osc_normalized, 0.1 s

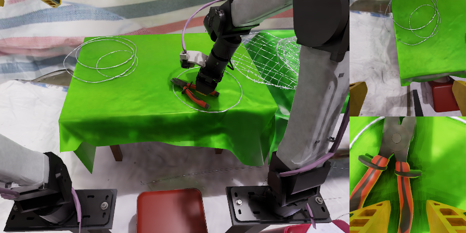R 356 -106 17, 10 23 -97, 93 -36 1, 40. L 281 268 301, 48 -2 -88, -4 -100 0, 94. Camera -136 12 473, 63 -4 -78, -3 -100 3

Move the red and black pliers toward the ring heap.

[0.003, 0.003, 0.003, 0.003, -0.004, 0.004, 0.15, 0.000, 0.000, 0.000, 0.000, 0.000, 0.000, -1.00]
